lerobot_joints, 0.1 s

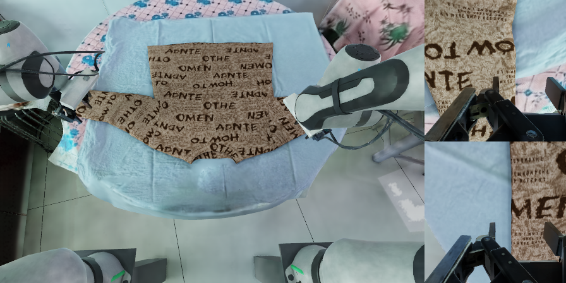R joints -20 8 14 -149 -7 157 67, 435 -345 42, 0 -1 -100, 91 41 0, 61. L joints 20 19 -7 -130 6 148 -61, 521 434 51, -1 0 -100, -94 34 1, 60. Camera 75 -11 718, 43 -2 -90, -3 -100 0
{"right_j1.pos": -19.8, "right_j2.pos": 7.7, "right_j3.pos": 14.4, "right_j4.pos": -149.3, "right_j5.pos": -7.0, "right_j6.pos": 157.1, "right_j7.pos": 66.7, "right_grip.pos": 70, "left_j1.pos": 20.3, "left_j2.pos": 18.8, "left_j3.pos": -6.5, "left_j4.pos": -129.8, "left_j5.pos": 5.7, "left_j6.pos": 148.2, "left_j7.pos": -60.5, "left_grip.pos": 68}

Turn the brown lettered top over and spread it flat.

{"right_j1.pos": -19.7, "right_j2.pos": 10.8, "right_j3.pos": 13.3, "right_j4.pos": -149.4, "right_j5.pos": -9.3, "right_j6.pos": 159.9, "right_j7.pos": 68.3, "right_grip.pos": 69, "left_j1.pos": 20.2, "left_j2.pos": 23.2, "left_j3.pos": -6.7, "left_j4.pos": -128.2, "left_j5.pos": 6.0, "left_j6.pos": 151.5, "left_j7.pos": -59.4, "left_grip.pos": 68}
